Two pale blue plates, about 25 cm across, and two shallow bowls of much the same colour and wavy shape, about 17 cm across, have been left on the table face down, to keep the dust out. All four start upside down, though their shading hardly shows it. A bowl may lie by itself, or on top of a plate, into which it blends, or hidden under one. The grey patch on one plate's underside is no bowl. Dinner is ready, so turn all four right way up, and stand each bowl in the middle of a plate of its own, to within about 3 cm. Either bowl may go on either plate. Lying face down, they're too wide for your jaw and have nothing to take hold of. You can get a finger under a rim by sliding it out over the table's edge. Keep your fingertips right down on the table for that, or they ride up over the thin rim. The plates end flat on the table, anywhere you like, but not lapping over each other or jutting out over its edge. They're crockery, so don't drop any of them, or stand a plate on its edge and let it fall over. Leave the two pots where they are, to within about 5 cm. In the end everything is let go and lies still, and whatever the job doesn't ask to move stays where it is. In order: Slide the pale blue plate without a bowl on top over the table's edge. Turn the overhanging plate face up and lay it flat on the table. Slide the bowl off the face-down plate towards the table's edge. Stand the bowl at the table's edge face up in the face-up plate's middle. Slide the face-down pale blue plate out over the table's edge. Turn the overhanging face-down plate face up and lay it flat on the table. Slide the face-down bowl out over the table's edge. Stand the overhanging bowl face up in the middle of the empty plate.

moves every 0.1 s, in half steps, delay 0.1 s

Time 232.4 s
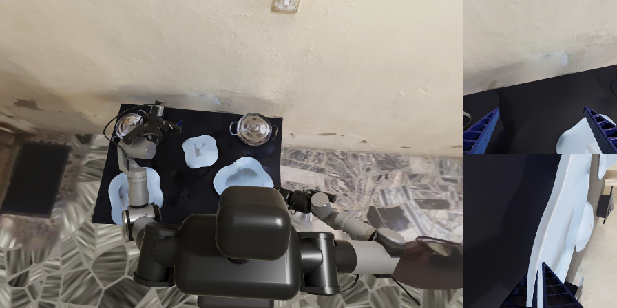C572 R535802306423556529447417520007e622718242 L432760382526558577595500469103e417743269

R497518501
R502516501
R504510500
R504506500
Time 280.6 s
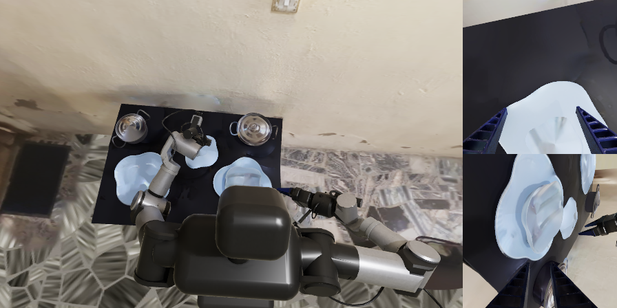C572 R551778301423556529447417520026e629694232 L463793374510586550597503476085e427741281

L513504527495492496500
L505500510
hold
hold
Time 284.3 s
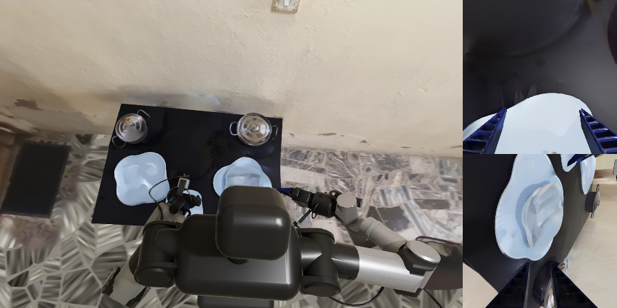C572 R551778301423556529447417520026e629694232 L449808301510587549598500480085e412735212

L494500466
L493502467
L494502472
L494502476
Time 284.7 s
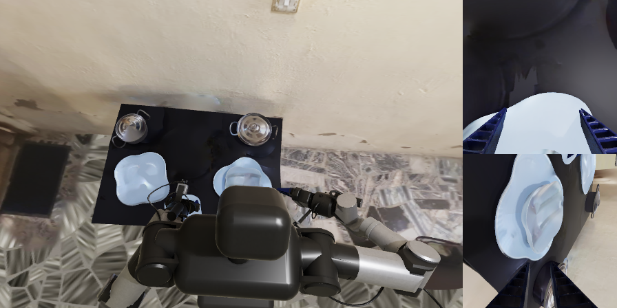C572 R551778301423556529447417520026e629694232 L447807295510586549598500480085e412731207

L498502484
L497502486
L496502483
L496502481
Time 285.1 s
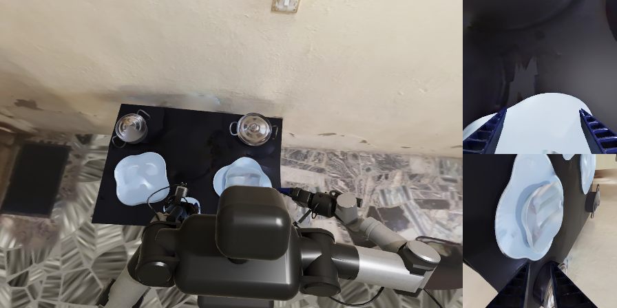C572 R551778301423556529447417520026e629694232 L447808292510587549598500480085e412728204

L498500484
L498500489
L498500493
hold
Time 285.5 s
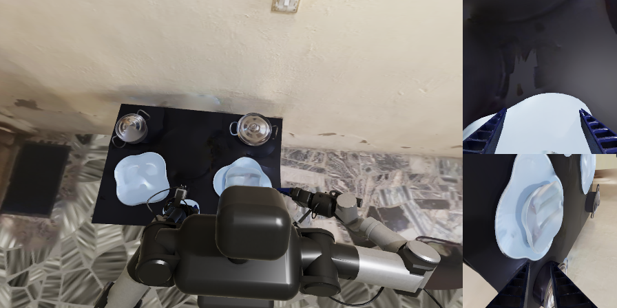C572 R551778301423556529447417520026e629694232 L447808291510587549598500480085e412726202

hold
hold
L500478504516496498471
L502456511532490495471
L503440497540476485483
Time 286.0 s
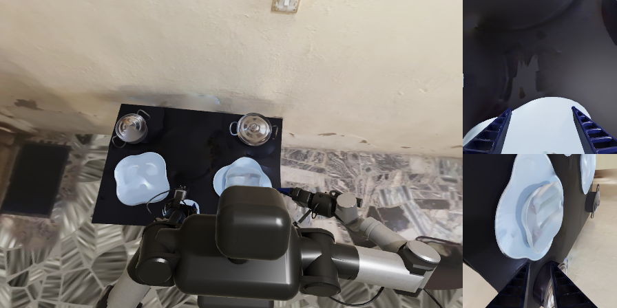C572 R551778301423556529447417520026e629694232 L447801293510577563599500485058e420719193

L501430485543466478500
L496446449531454465500
L493460424521446450500
L490480408513446443500
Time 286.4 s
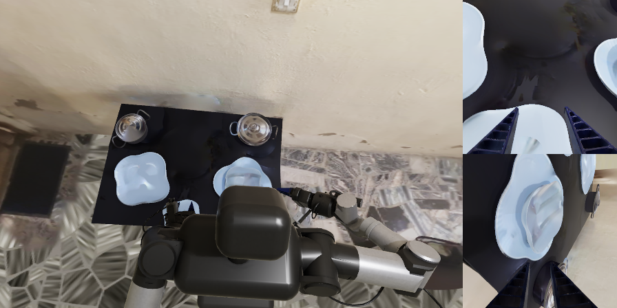C572 R551778301423556529447417520026e629694232 L448790286506559580596476511057e436706180

L492490405510448442500
L493502405508450439500
L496512404509452437500
L498522405512456436500
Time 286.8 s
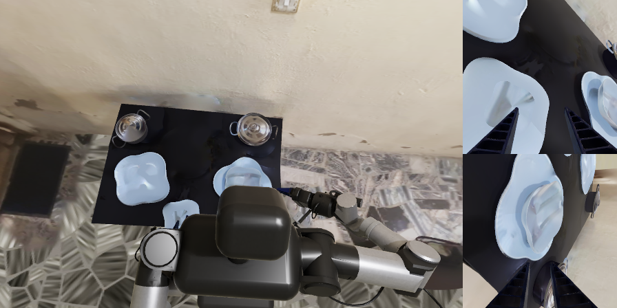C572 R551778301423556529447417520026e629694232 L446789265499549587560431540057e443695176

L500528406514458435500
L501532408516460436500
L503536409516462436500
L503530430510474450500e473552513
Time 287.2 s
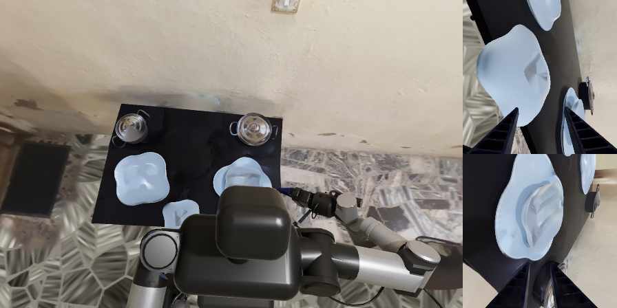C572 R551778301423556529447417520026e629694232 L445794248493540592510409540057e439699177

L503524452507484466500e480542512
L504512478505492482500
L505508491
hold
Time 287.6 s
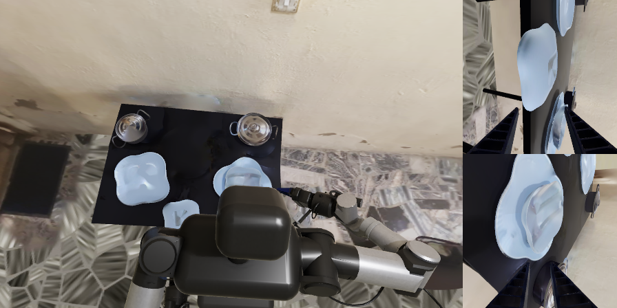C572 R551778301423556529447417520026e629694232 L446796243492538592498408538057e437705179

hold
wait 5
L497518503508500501500
L493538508516500502500
L492552521518502503500
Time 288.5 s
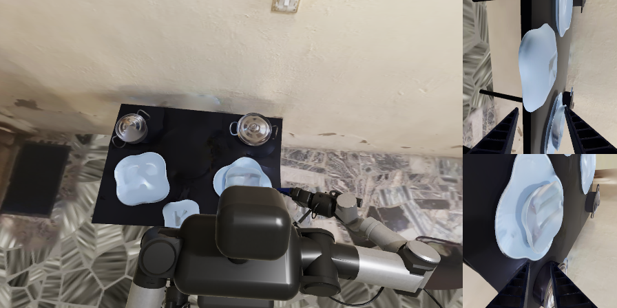C572 R551778301423556529447417520026e629694232 L445799244492532594497405532057e438711181

L489554528518502503500
L489534541510500502500
L492516542
L494502532
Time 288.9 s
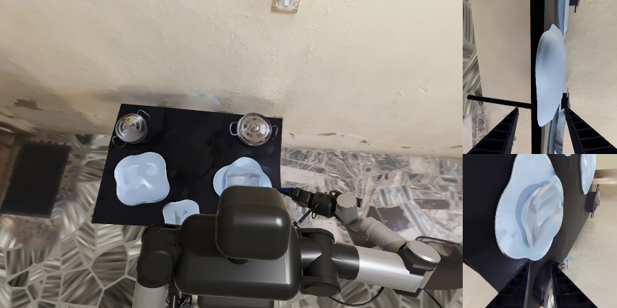C572 R551778301423556529447417520026e629694232 L444806251492525596498403525057e439724187

L494500526
L493500525
L493500525
L494500521e483504506
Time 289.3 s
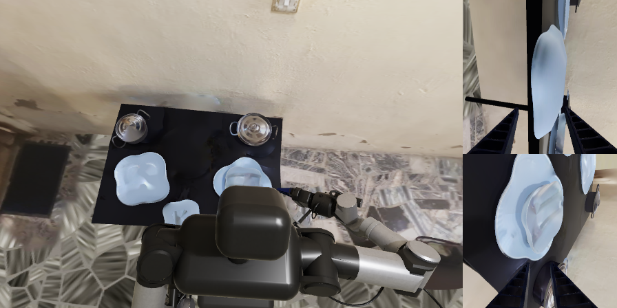C572 R551778301423556529447417520026e629694232 L444807256492525596498403525057e438724187

L495500518e483504506
L503500510
L500500511
L497500514
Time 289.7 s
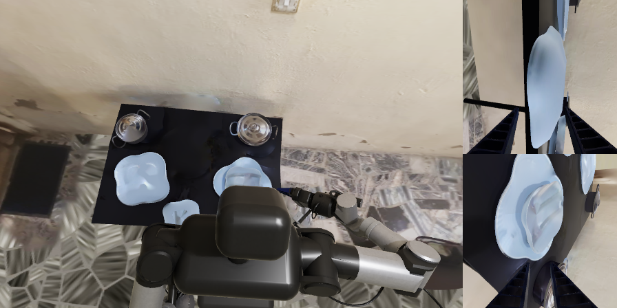C572 R551778301423556529447417520026e629694232 L443807258492525596498403525057e436725188

L496498516
L496500509
L496500505
hold
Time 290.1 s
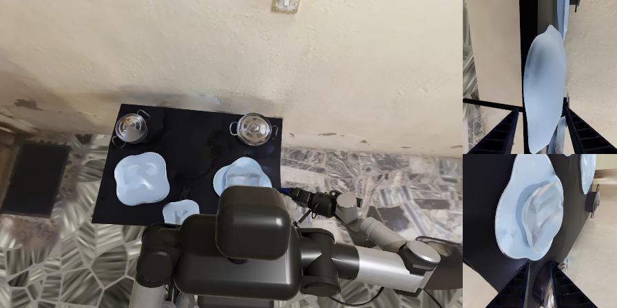C572 R551778301423556529447417520026e629694232 L443807260492525597498403525057e436725188

hold
hold
hold
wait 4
L500500500500500500460
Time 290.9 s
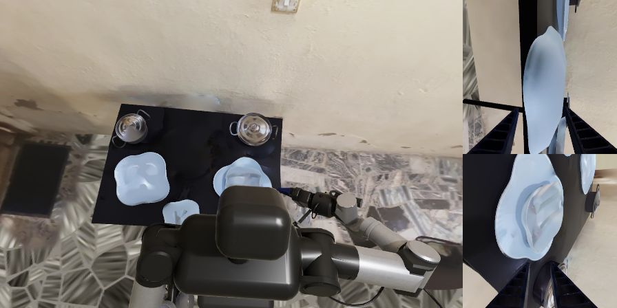C572 R551778301423556529447417520026e629694232 L443807260492525597498403525057e436725188

L500500500500500500460
L500500500500500500460
L501506496498500499467
L501506496498500499467
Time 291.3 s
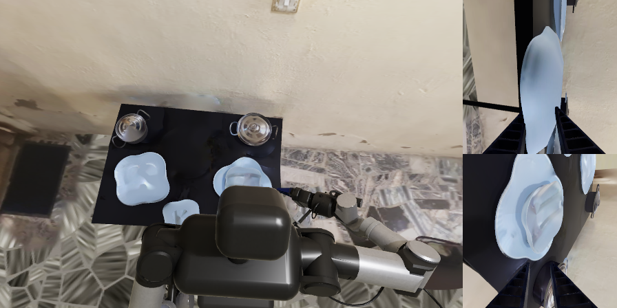C572 R551778301423556529447417520026e629694232 L443806261492523597498403523035e435724188

L500506496498500499467
L499484502502500501490
L501464509504502501490
L502436518509504504468
L502420522513504505472
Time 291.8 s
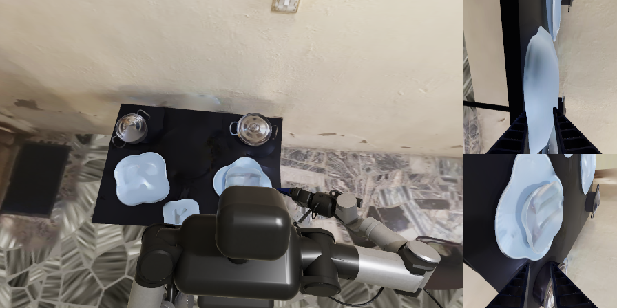C572 R551778301423556529447417520026e629694232 L443799263493520598500402520025e434720186

L504408529515506510477
L504404534518510515482
L488408547517512534487
L472414558514512553490
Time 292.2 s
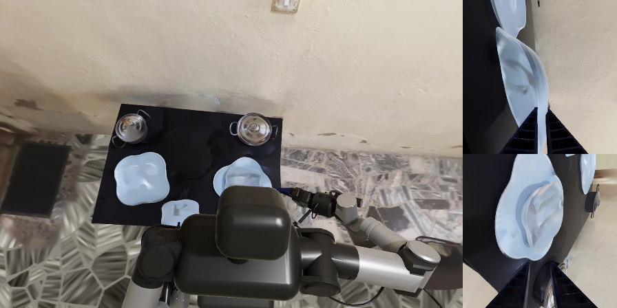C572 R551778301423556529447417520026e629694232 L442779272498507600521403508008e430712183

L454428564510508564493
L448438568510506568494
L444448568508506569494
L443454566505504570494e489492502
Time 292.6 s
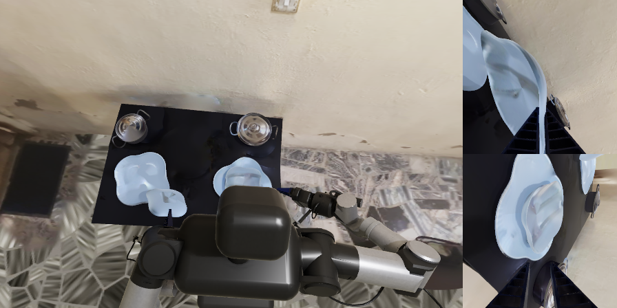C572 R551778301423556529447417520026e629694232 L432769284501503600561421502008e428708182

L444462558503502572494
L446470552499502570494
L448480546494502571494
L450484541493502570494
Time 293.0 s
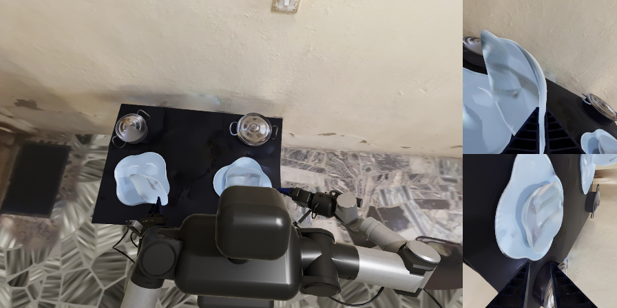C572 R551778301423556529447417520026e629694232 L421765294501507600593463502008e428707182

L453492533489504569494
L456496532486504570494
L458502527482506568494
L459506523481506566494
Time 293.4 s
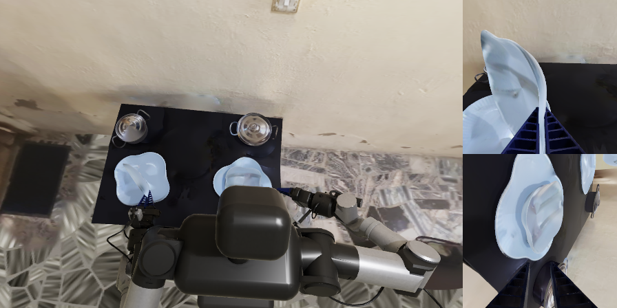C572 R551778301423556529447417520026e629694232 L411766300498519598599514500008e429708182

L461512519477510566494
L463514518475512565494
L466518515472516562494
L467522513471518559494
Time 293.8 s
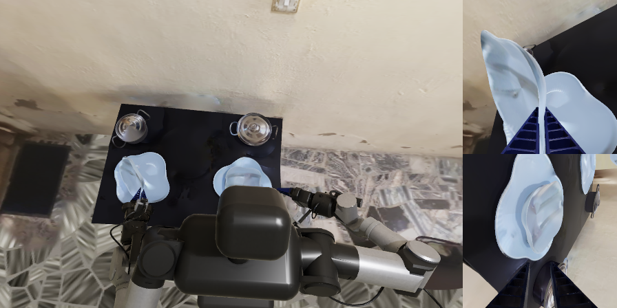C572 R551778301423556529447417520026e629694232 L402770303492536593581556485008e424708184

L468526511469522559494
L468530511469524559494
L470536512468530556494
L472544511465532551494
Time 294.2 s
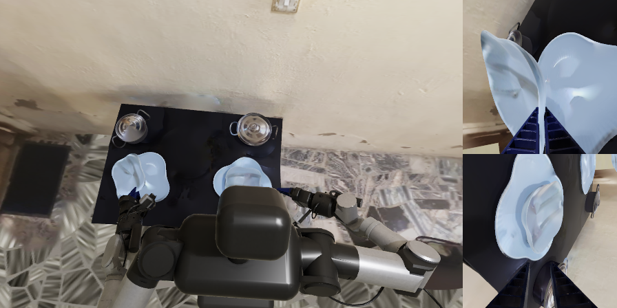C572 R551778301423556529447417520026e629694232 L394778305488556582541578453008e409704192

L476566506466532545494
L483580504470532540494
L492568503480522524494e468522544
L499550502489512511494
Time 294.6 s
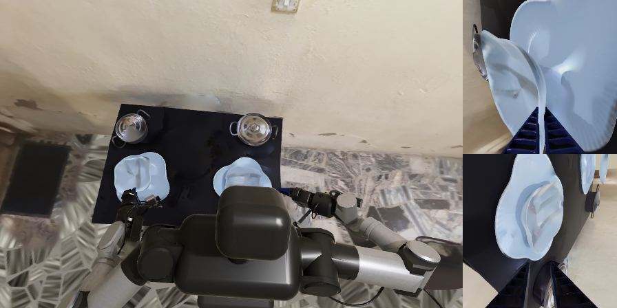C572 R551778301423556529447417520026e629694232 L391792306488567573512574434008e398703201

L502524501
L502508501
hold
L504500501
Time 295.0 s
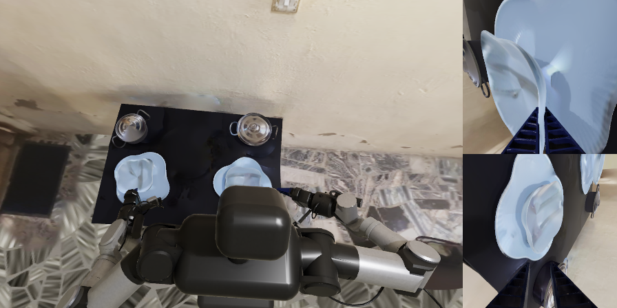C572 R551778301423556529447417520026e629694232 L391794306488568572510573433008e398705203

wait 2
L504506501
L504512501
L503514499
L503514499
L504514501
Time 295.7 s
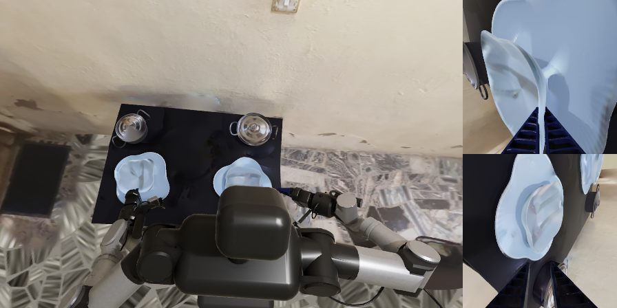C572 R551778301423556529447417520026e629694232 L391797306488568572510573433008e398707203

L504512501
L503512499
L503514499
L502512501
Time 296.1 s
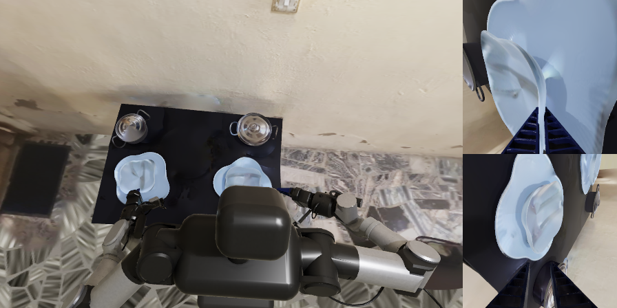C572 R551778301423556529447417520026e629694232 L392799306488568572510573433008e399709203

L502512501
L502514501
L503514499
L502512501
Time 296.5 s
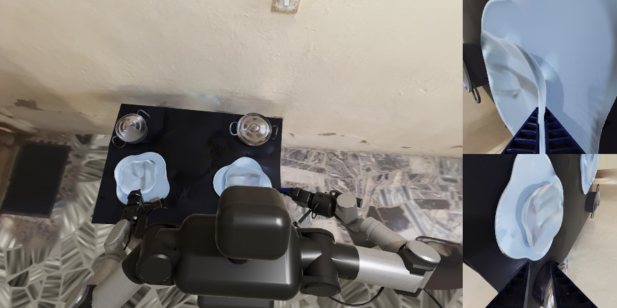C572 R551778301423556529447417520026e629694232 L392802306488568572510573433008e400712204

L502514501
L502514501
L503514499
L501516496
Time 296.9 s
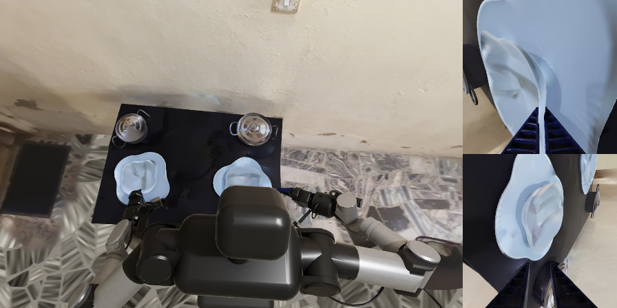C572 R551778301423556529447417520026e629694232 L392803307488568573509574433008e401714204

L500500500500500500494
L500500500
hold
hold
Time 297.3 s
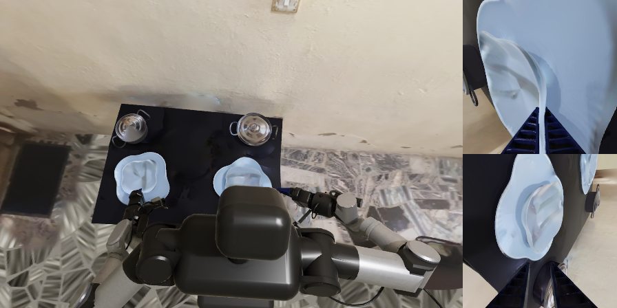C572 R551778301423556529447417520026e629694232 L392804307488567573509574433008e401714204

hold
hold
L501502498500500500523
L501502498500500500523
L500500500500500500517
